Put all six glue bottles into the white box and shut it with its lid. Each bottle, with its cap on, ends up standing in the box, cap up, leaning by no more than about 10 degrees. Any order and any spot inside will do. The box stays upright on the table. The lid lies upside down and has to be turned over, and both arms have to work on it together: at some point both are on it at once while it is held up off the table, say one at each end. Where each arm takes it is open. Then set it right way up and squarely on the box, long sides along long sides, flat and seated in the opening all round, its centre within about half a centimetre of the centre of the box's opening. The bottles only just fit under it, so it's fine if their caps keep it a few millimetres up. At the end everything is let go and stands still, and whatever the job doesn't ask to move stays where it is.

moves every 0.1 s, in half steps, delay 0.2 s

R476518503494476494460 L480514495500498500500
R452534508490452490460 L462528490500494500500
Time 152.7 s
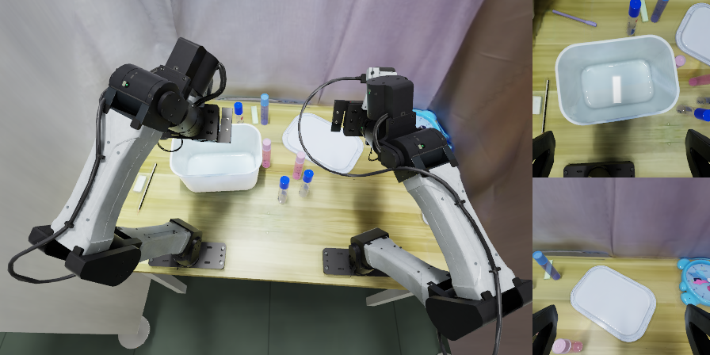C563 R554633364503554584600499498098 L468632345504588547600498494098

R427550511485428485477 L435546481502492502500
R409558510483414481495 L419556476504492502500
R399560509481404479500 L417560472504494502500
R396558505483400481500 L425558475502500502500
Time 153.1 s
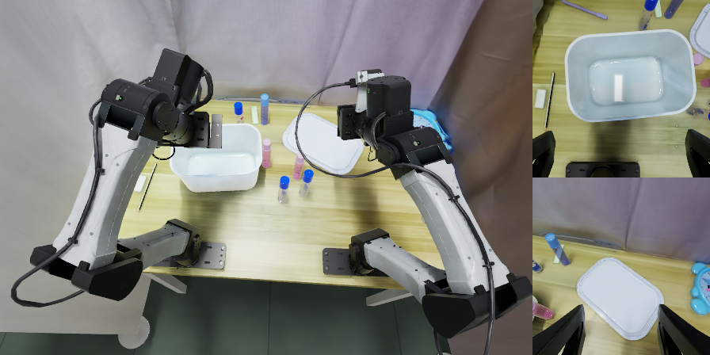C563 R547640366486561578597493523055 L458640342500588547600498504098

R398554505485398483500 L449546482502508502500
R398542501489396485500 L466538488502514502500
R400530505493396488500 L488520495502516500500
R400524507494396490500 L500506500504514500500
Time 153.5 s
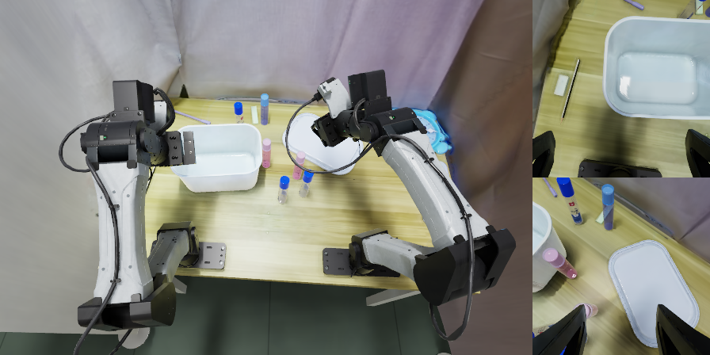C563 R532656367461576552575493566055 L445648338495587548599499512098

R399524509496396492500 L508500504504512500500
R396526507496396494500 L504500502504508500500
R404534508498400496500
R413542510498406498500
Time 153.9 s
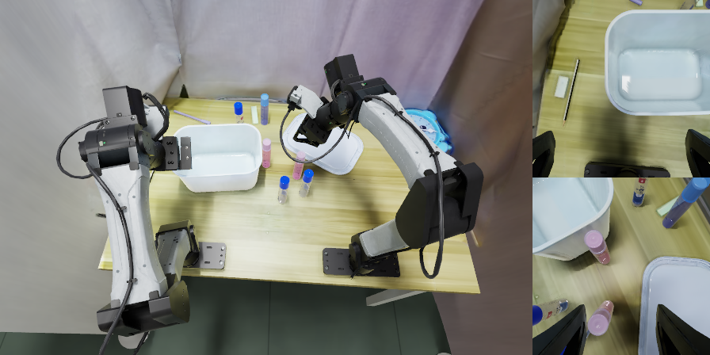C563 R519665368450585518534500594055 L445649338497587549600500507098

R438546509504434502500
R456548510510460506500
R472522503510480508500
R482512493502488506500
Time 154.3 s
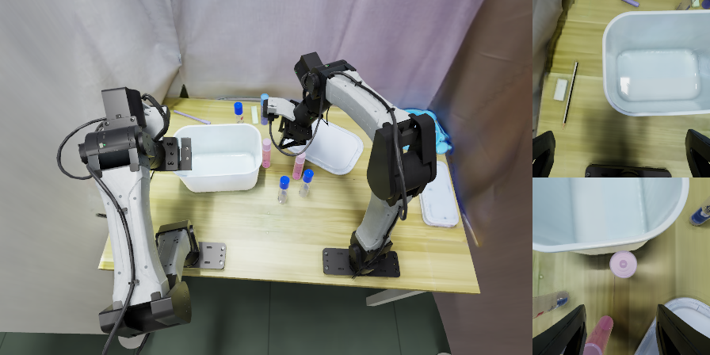C563 R509675370451587497499502600055 L445649338498587550600500505098

R486504491498492506500
R486502493500494506500
R486502493498494506500
R488502493498494506500
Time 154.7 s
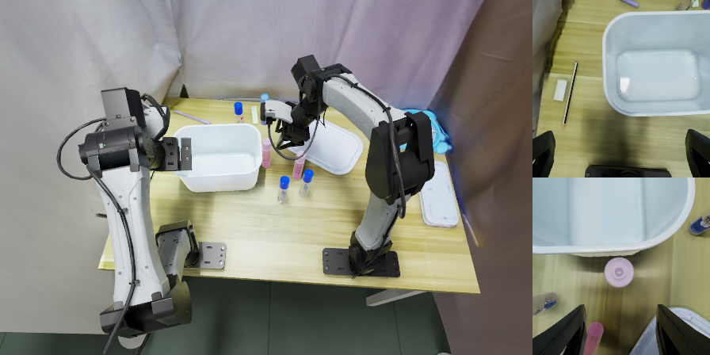C563 R509676370450587497496501600055 L445649338498587550600499505098

R490500496498496504500
R492502498
R496502500
hold
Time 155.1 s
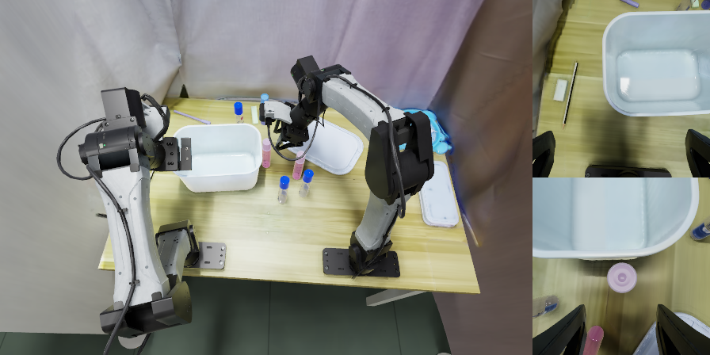C563 R508676369449586496494501600055 L445649338498587550600499505098

hold
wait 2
R486516503
R474532503
R468548499
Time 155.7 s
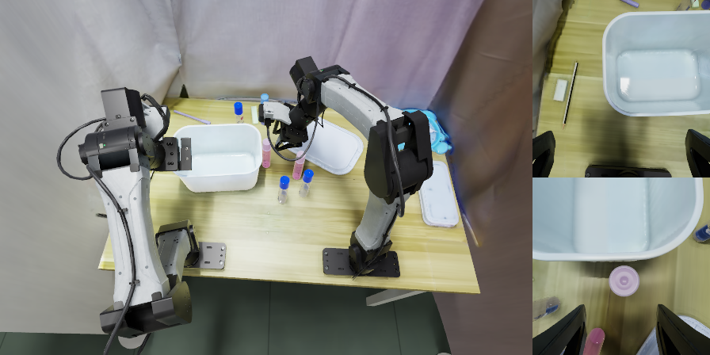C563 R507677369448585496494501600055 L445649338498587550600499505098

R472560489494504498500
R484548491492506496500
R494534490492506496500
R500518496496506496500
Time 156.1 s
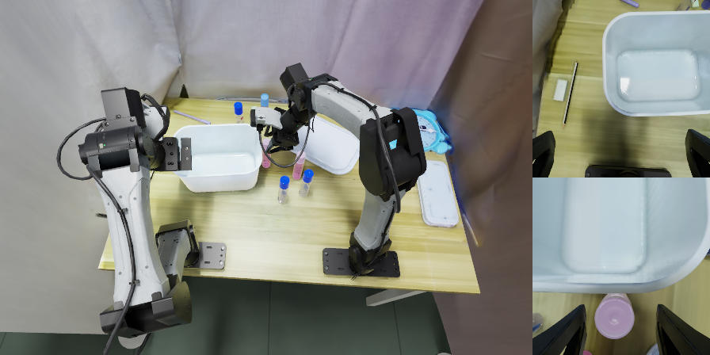C563 R501684369447585496491499600054 L445649338498587550600499505098

R504512498496506496500
R504510496496506496500
R504510498496506496500
R504508498498506496500
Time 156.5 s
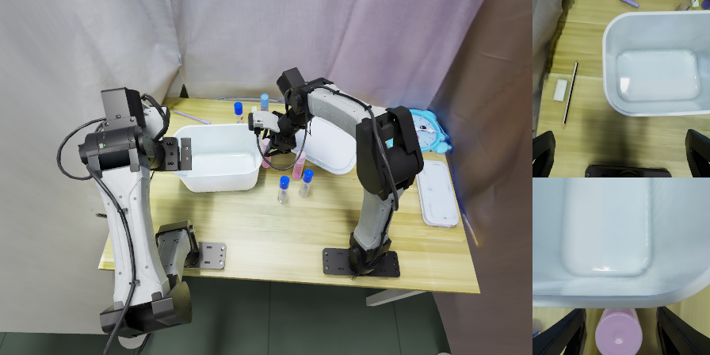C563 R500685369447585495491500600054 L445649338498587550600499505098

R504508498498506496500
R506508498498504496500
R506504500
R504502500
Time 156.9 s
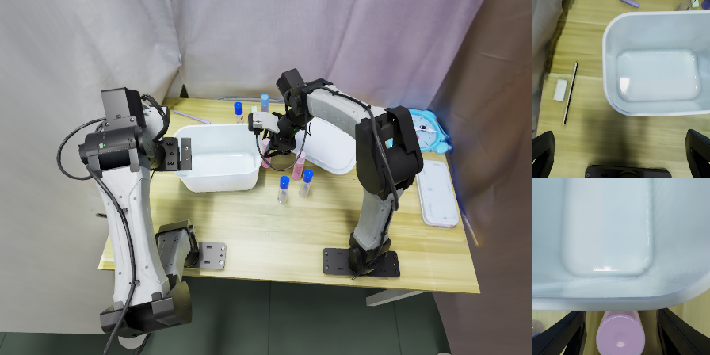C563 R500686369448585495493501600054 L445649338498587550600499505098

hold
hold
hold
hold
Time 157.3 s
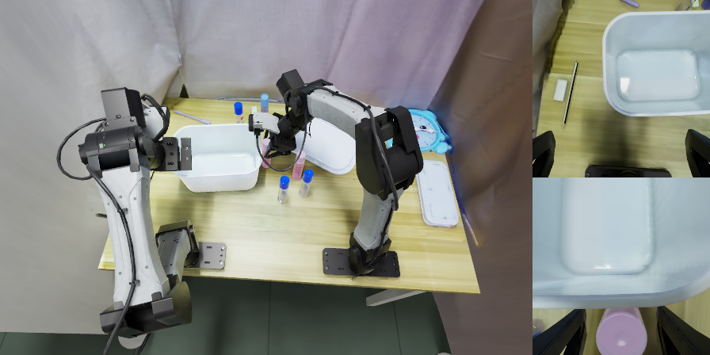C563 R501686369449586495494502600054 L445649338498587550600499505098

R500500500500500500462
R500502500500500500462
R498500500500500500483
R500500500500500500492
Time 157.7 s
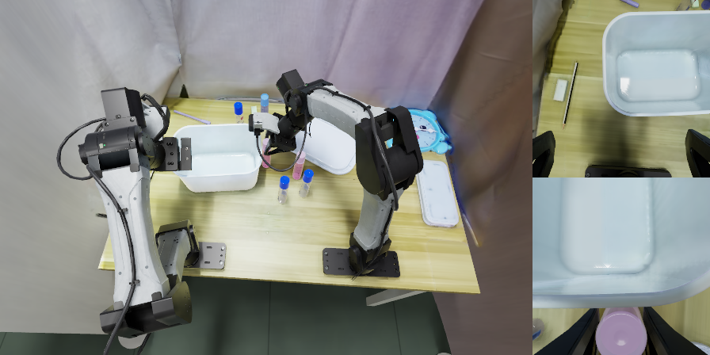C563 R501686369449586495494502600026 L445649338498587550600499505098

R508470500502502502492
R516442501504504502492
R520390503508506506490
R516342511516508511490
R507300524523510517490
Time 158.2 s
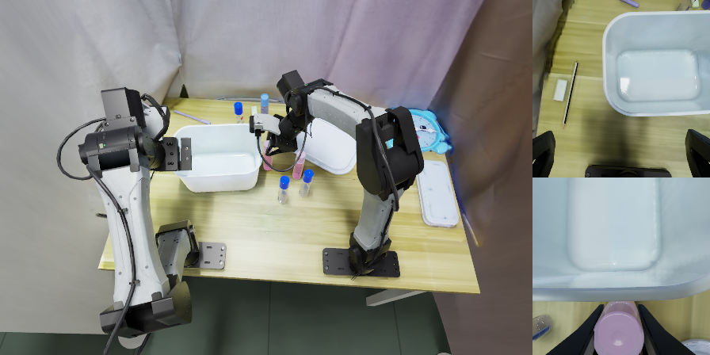C563 R503685365451587491494508600026 L445649338498587550600499505098

R503290520525510517490
R479308515521512515490
R458326510517514515490
R412380508511522513490
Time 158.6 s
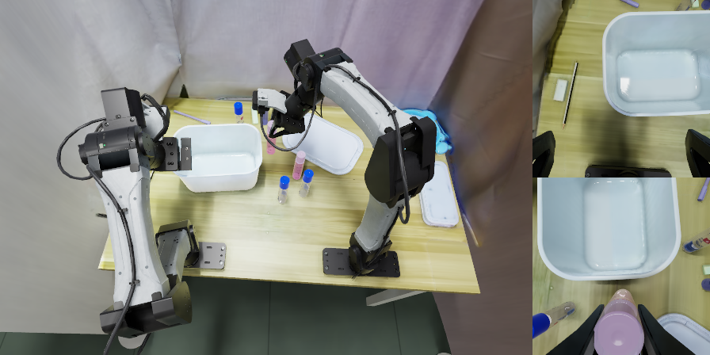C563 R503656368447585500499500600025 L445649338498587550600499505098

R370438504504526510490
R350488503492532504490
R351502509488538501490
R381536517492536500490
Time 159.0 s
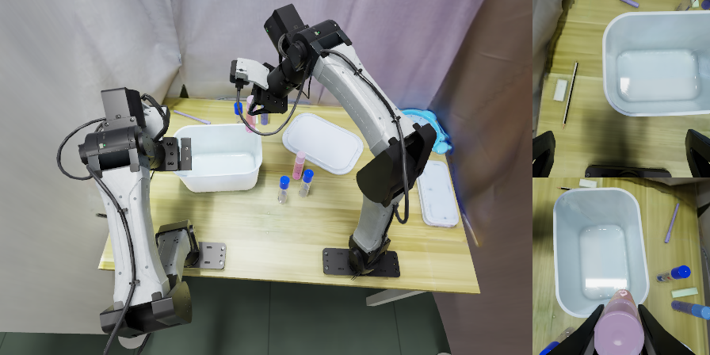C563 R484642367443582508505494600025 L445649338498587550600499505098

R411566520494532500490
R457610518492524494490
R485646513489516487490
R502654510489510485490
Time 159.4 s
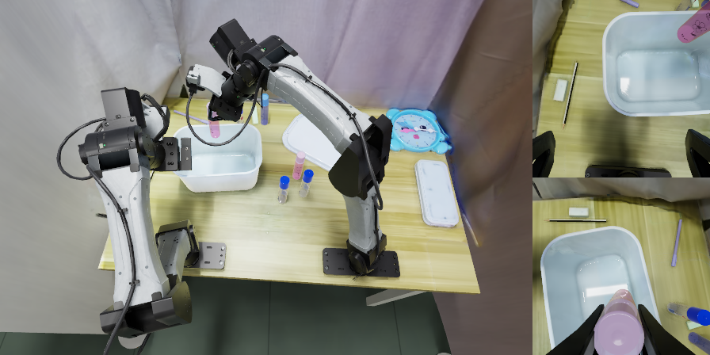C563 R465652369443581513518496598025 L445649338498587550600499505098

R502636506491506488490
R502608504494502492490
R500590502
R500568500
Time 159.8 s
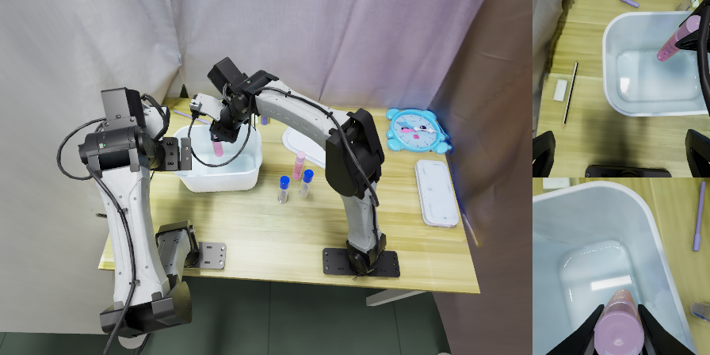C563 R465677369450586510521501598025 L445649338498587550600499505098

R502556500
R500534500
R500516502
R500510500
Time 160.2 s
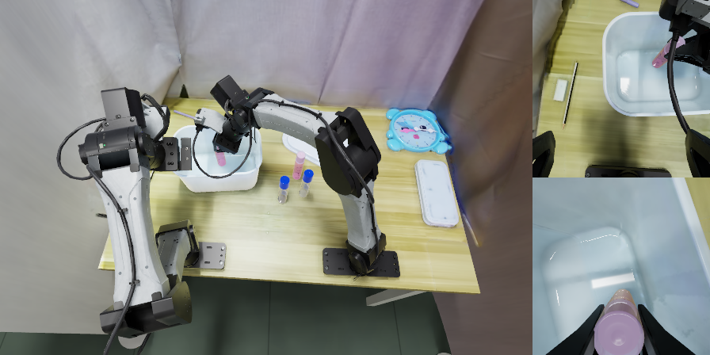C563 R465686369450586510521501598025 L445649338498587550600499505098

R500510500
R500510500
R502510500
R502510500
R502510500
R502510500
R502510500
R502510500
R502510500
R502508500
R502508500
R502508500
R500506500500500498516
R500504500500500498516
R498472500500500500511
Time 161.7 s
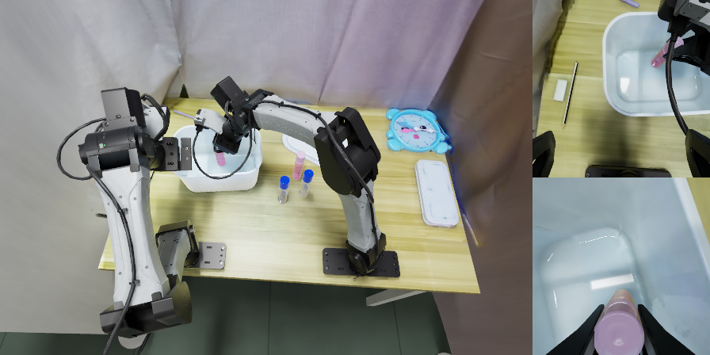C563 R466688370451586510521501598035 L445649338498587550600499505098

R496422502
R496362506506500510500
R493318512511500515500
R538338506511526513513
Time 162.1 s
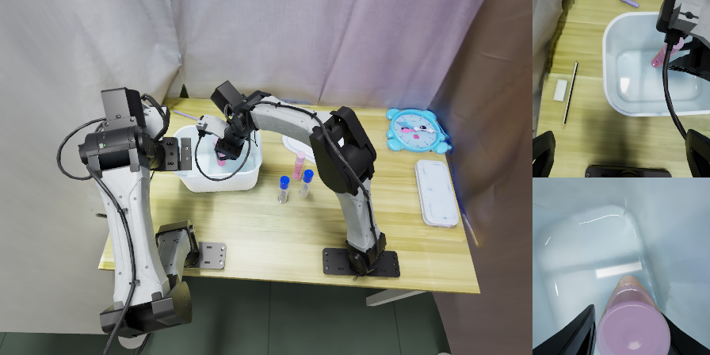C563 R468688367457590505522505597040 L445649338498587550600499505098

R582368496510552508513
R627404482504574502507
R647426483500586498500
R657442487498592496500
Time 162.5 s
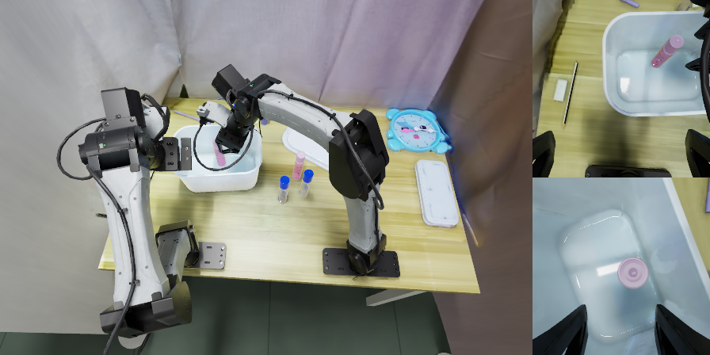C563 R478674364461591512537504593053 L445649338498587550600499505098

R657452487498596494500
R657454485500596494500
R655454485502596496500
R645468487504588496500
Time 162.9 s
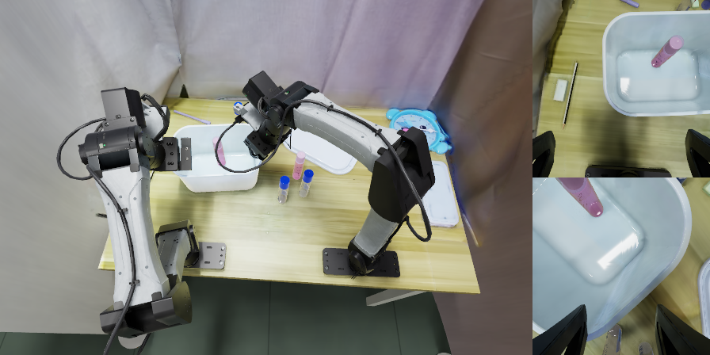C563 R503673359478596520574503568054 L445649338498587550600499505098

R633482488504582498500
R590504494506556500500
R552516498510534504500
R524502503512516507500
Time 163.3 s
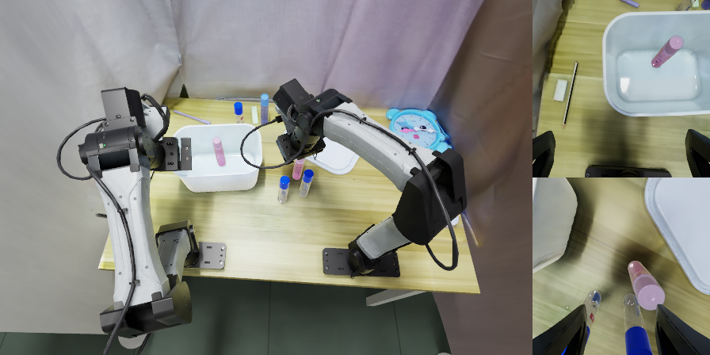C563 R524675355494597523594498534054 L445649338498587550600499505098

R514480505512510507500
R508462510514508509500
R505460512514506509500
R505462512514506509500
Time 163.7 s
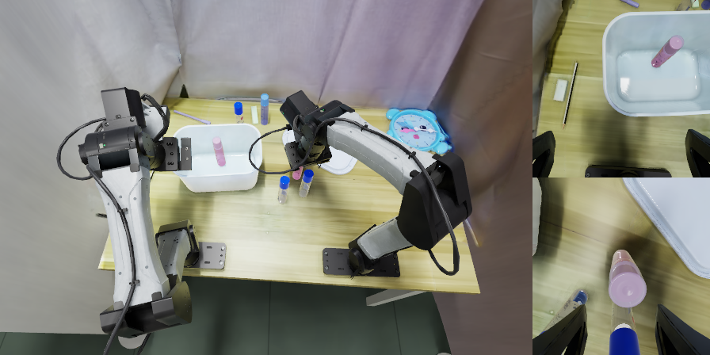C563 R526680354496598522596497529054 L445649338498587550600499505098

R505462512514506509500
R502466510512504507500
R500478508508502504500
R498486506
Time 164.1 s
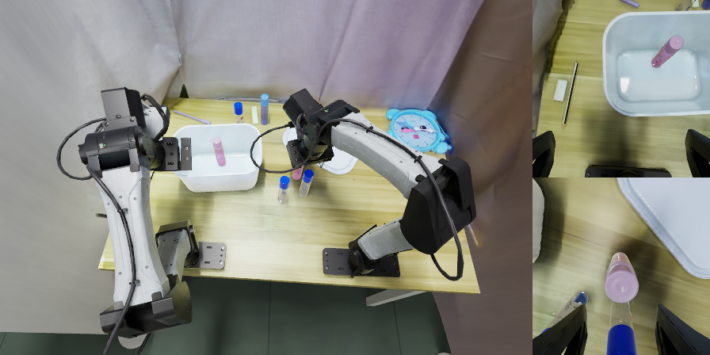C563 R527677355494596526596498527054 L445649338498587550600499505098

R498490506
R498490506
R496490506
R496492504
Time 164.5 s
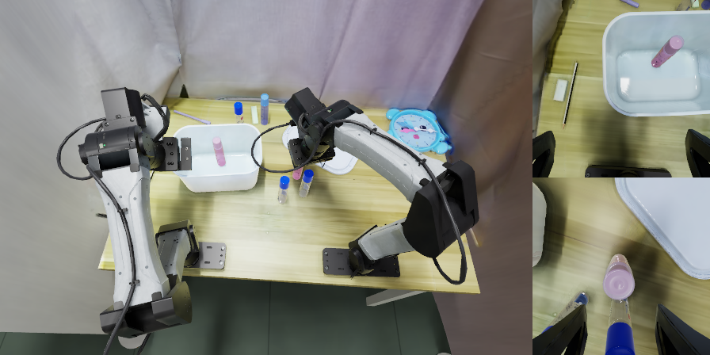C563 R527676355494596527596498527054 L445649338498587550600499505098

R498496502
hold
hold
hold
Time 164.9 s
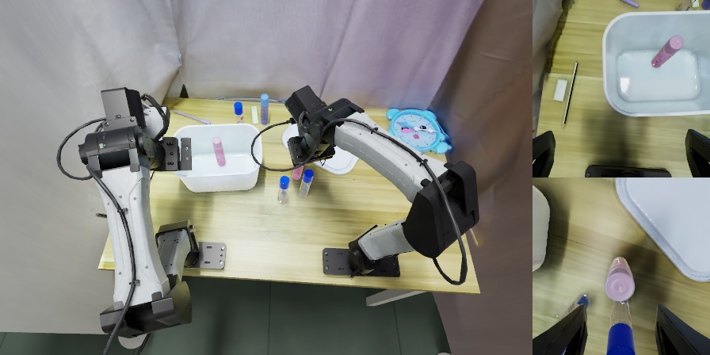C563 R527675356494596528596499526054 L445649338498587550600499505098

R496520506
R493540514
R495560514
R506584502488500491500
R510580494486500489500
R511566488486498491500
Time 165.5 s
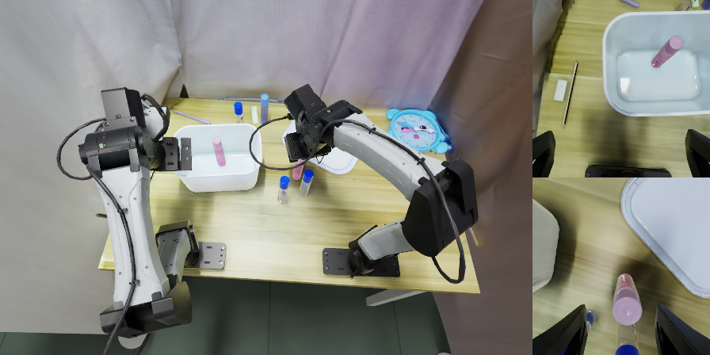C563 R524678361490594533597501526054 L445649338498587550600499505098

R511548486488498493500
R511540486488498493500
R511538484488498491500
R509538484488498493500
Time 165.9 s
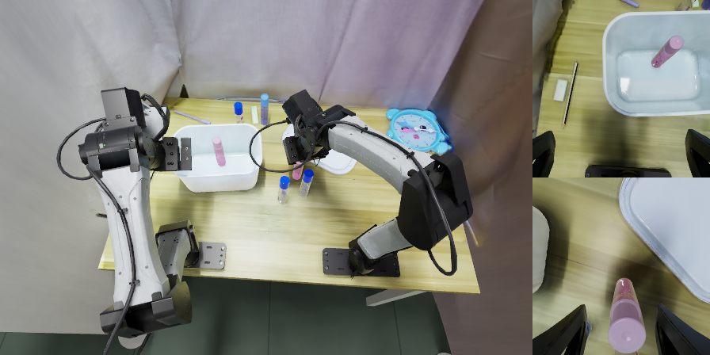C563 R524682361491594532597501525054 L445649338498587550600499505098

R509536484490498494500
R509536484490496494500
R507528486490498494500
R504516492494498496500
R502506496
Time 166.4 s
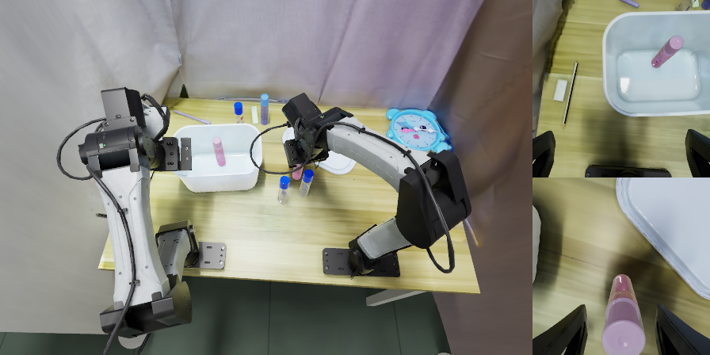C563 R525685360493595529597499525054 L445649338498587550600499505098

R502504496
R500502496
hold
hold
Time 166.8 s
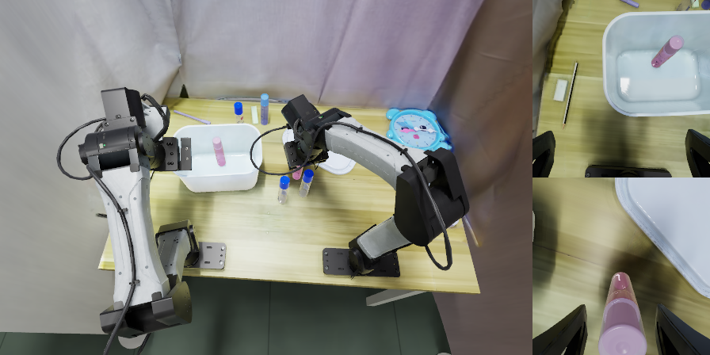C563 R526686360494596528597499526054 L445649338498587550600499505098

hold
R500502500500498500463
R500502502500498500463
R498502502500500500483
R500500502500500500493
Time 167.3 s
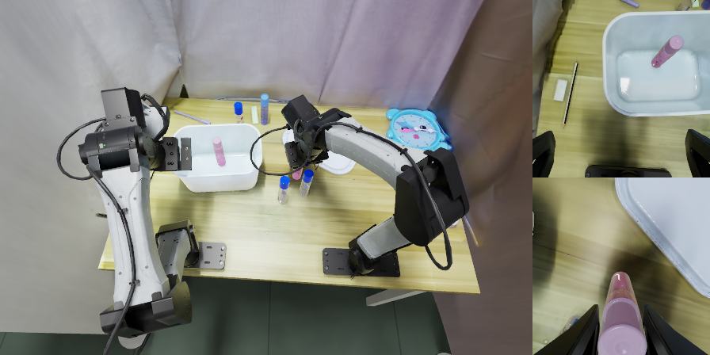C563 R526686360494596528596499526025 L445649338498587550600499505098

R500470500502502502493
R502440496506502504492
R494392500512504511490
R479344513523506517490
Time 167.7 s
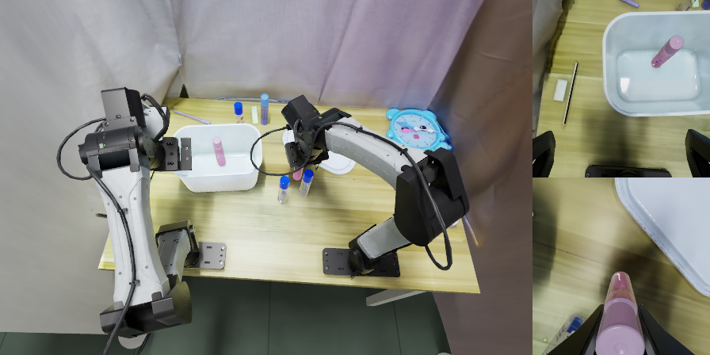C563 R527686357496597524596497527025 L445649338498587550600499505098

R463312522531508523490
R457310520531510523490
R437330521529512521490
R419348524525514519490
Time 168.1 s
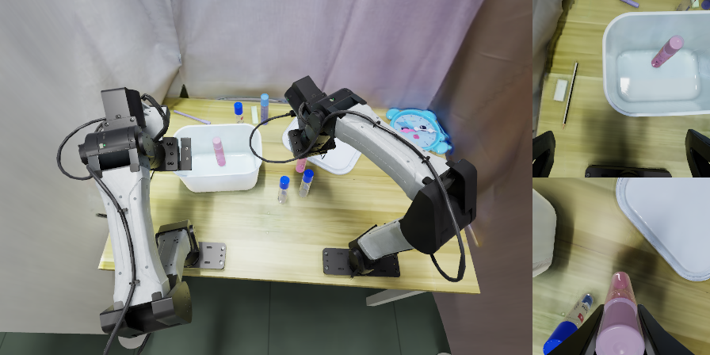C563 R525663357492595530597500526025 L445649338498587550600500505098

R390394537515518515490
R372432546507522512490
R360464552503524512490
R356478552503524512490
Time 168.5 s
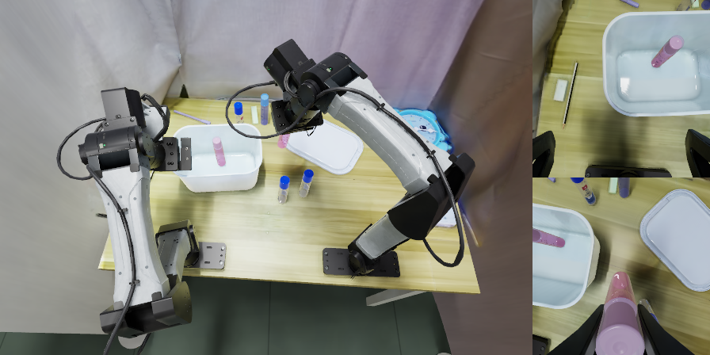C563 R508645362487592537597504524025 L445649338498587550600499505098

R382520545502522506490
R408562540500520502490
R445602532494516494490
R463618528492512490490
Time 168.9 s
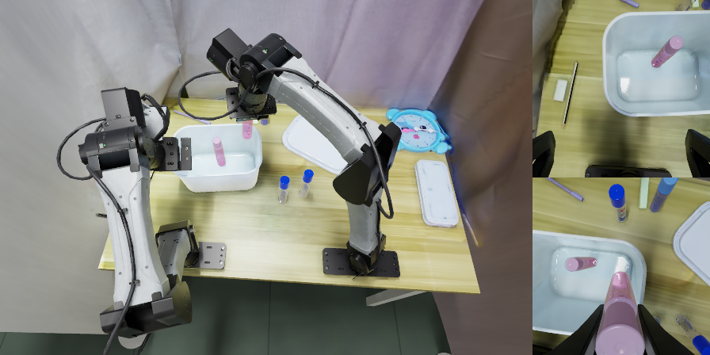C563 R487651368490594534598504517025 L445649338498587550600500505098

R481626515491508488490
R487624511493506488490
R494602506496506492490
R498584504
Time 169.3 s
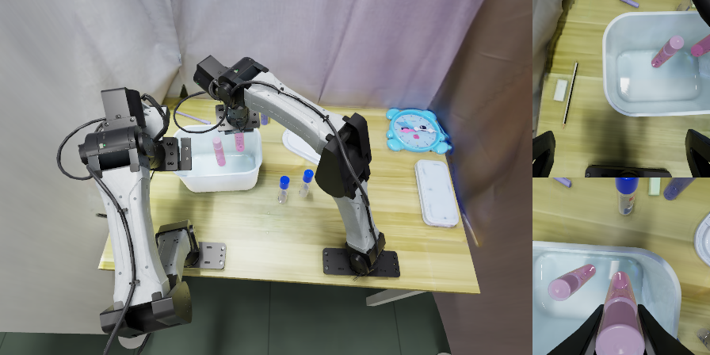C563 R483673372497596529599499514025 L445649338498587550600500505098

R500562502
R500550502
R498524504504504502490
R498510504504504502490
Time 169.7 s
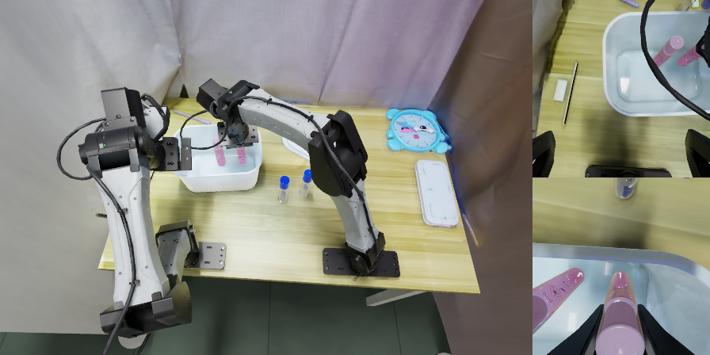C563 R483686372499596527599497514025 L445649338498587550600500505098

R500510500
R500510500
R500510500
R500510500
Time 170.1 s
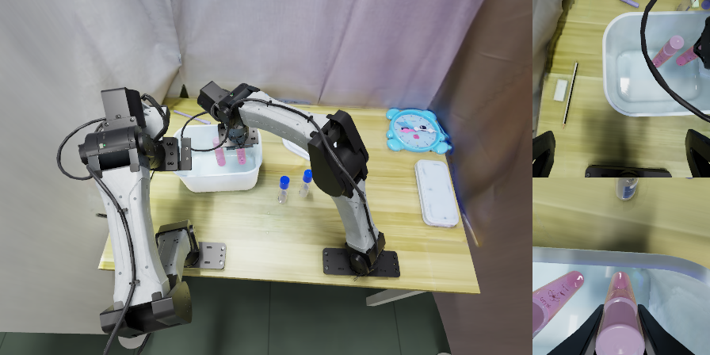C563 R482686372498596528599498514025 L445649338498587550600500505098

R500510500
R500510500
R500506500502504500517
R500504500500504500517
R498472500500504500511
R496440504
R496394510506504506500
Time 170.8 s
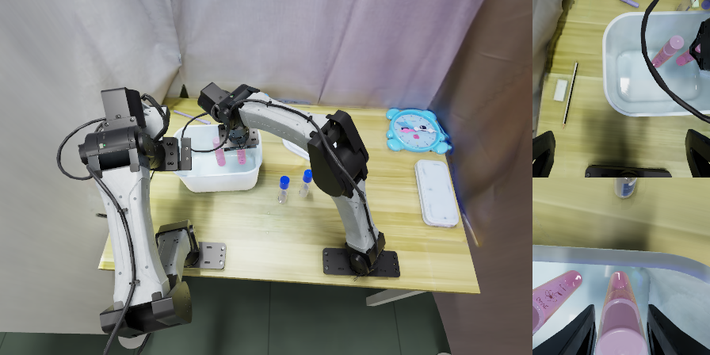C563 R484686371500596527599496514041 L445649338498587550600500505098

R501366516510504508500
R549394514512508509500 L515506525498502500460
R593430516516510509500 L528512547494504500460
R642458512516512505500 L548526582488506499477
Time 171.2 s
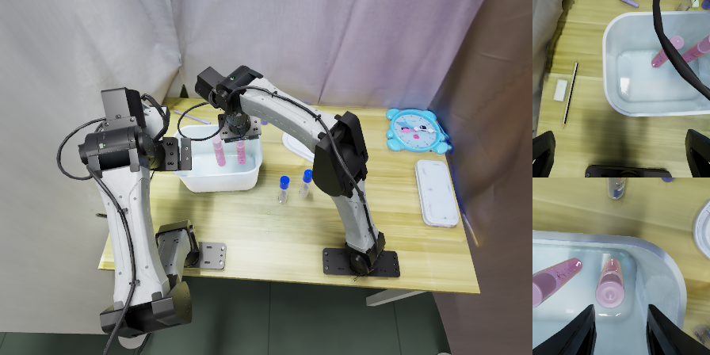C563 R486671370500596527599496513041 L445649339498586551600500504077

R654458509520510505500 L557536605484504499495
R654458505520508505500 L567540619484502501500
R654466503520506501500 L571534623484502501500
R652474505518506501500 L574524629488504501500
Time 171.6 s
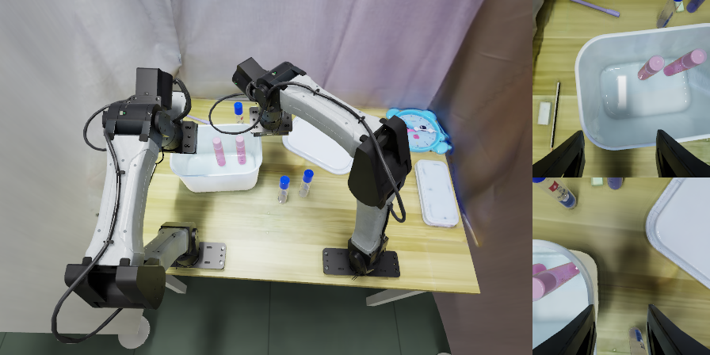C563 R511668371501595531600498505041 L455655355503590543600500495054

R652476503516504499500 L576516634492506500500
R648478503516502501500 L578518634494510500500
R644478500516500501500 L582522636492512500500
R640480498514498501500 L579532624492512500500
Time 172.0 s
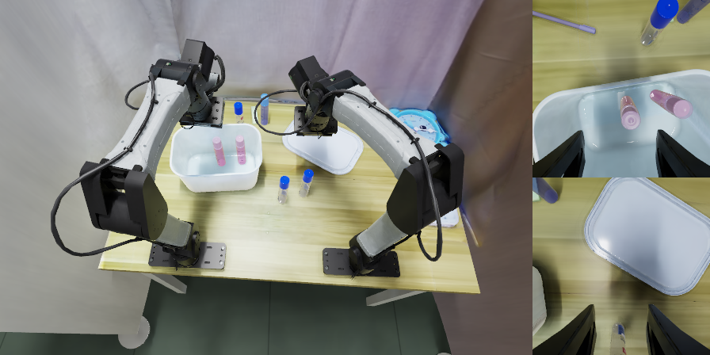C563 R538666372504592538600497496041 L467662377503594534599500490054

R638482498514498501500 L577542614492512500500
R620484499514494501500 L555550573496508498500
R604484499512492503500 L538554542500506498500
R570484501512490503500 L523532513
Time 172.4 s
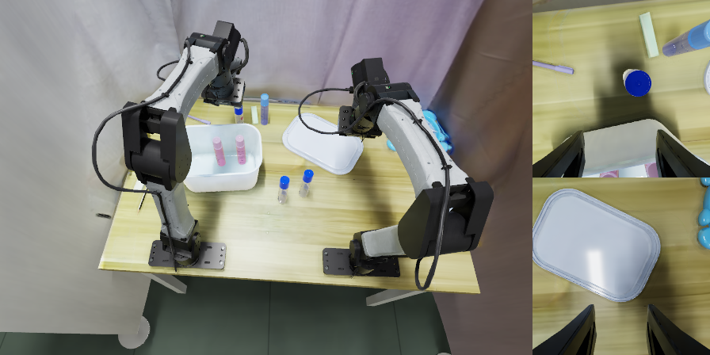C563 R565665372508590542599497487041 L477671396504596528599501485054

R546486502512488503500 L518524497
R516486503510488502500 L516518495496504500500
R502484504508490502500 L516514497
R494484506508492502500 L516514495
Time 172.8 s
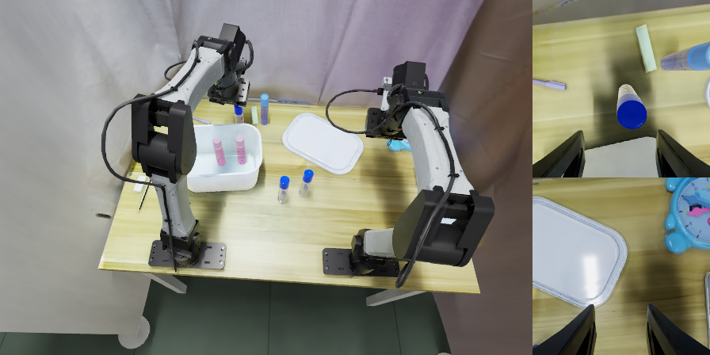C563 R577665371507589544599498488041 L478673399504595531599500485054

R494484506508496502500 L512514497
R496484504508498502500 L506512498
R496484504508498502500 L502508498
R498484504508500502500 L502502500
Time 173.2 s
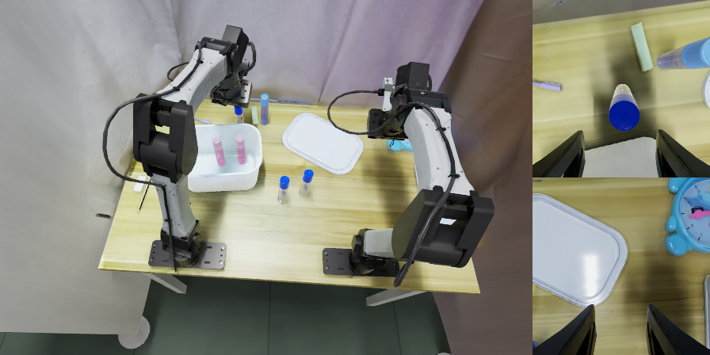C563 R576665371505589545600498491041 L479674398505595529599500483054

R498488502
R500494502
hold
hold
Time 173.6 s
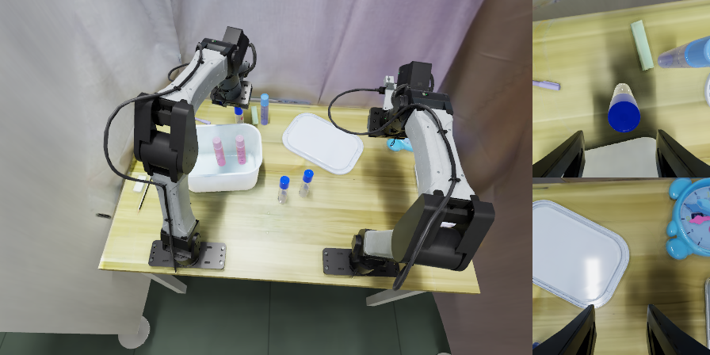C563 R576663372504588547600500492041 L479675398505596529599500483054

hold
L504518502
L506538504
L504556504
L502562504
